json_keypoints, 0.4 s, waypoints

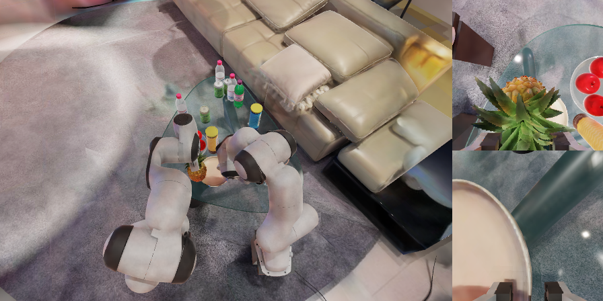R 362 -52 33, 14 35 -93, -35 -86 -38, 25. L 343 126 310, 0 0 -100, 98 19 0, 35. Camera -192 -14 1268, 51 -1 -86, -3 -100 0
{"right": {"points": [344.7, -93.6, 143.8, 369.5, -32.4, 41.1, 353.9, -70.6, 24.3]}, "left": {"points": [343.3, 126.7, 429.8, 370.3, 131.5, 309.8, 315.9, 120.8, 309.9]}}

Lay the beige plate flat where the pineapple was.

{"right": {"points": [348.7, -88.7, 134.1, 374.0, -28.2, 31.2, 358.3, -66.3, 14.5]}, "left": {"points": [342.3, 127.0, 429.3, 364.3, 130.8, 309.2, 320.2, 122.2, 309.3]}}
